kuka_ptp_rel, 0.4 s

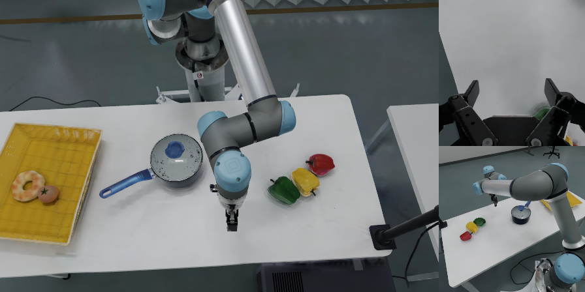R joints 137 -129 -71 -71 90 109, 602 442 116, 0 1 -100, -89 -46 0, 87. Camera 833 543 1022, -39 -22 -89, -46 89 -2

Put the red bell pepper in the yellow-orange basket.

PTP_REL {A1 9.49, A2 1.76, A3 -3.98, A4 2.23, A5 0.04, A6 6.33}
GRIP(87.5)
